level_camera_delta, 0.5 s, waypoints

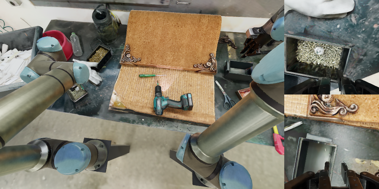R 565 630 496, -4 100 2, 3 -1 100, 26. L -458 656 311, -23 96 -17, 75 6 -66, 16. Camera 767, -5 93 37, 100 6 0

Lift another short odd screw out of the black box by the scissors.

R536501490498521496501 L500500500500500500501
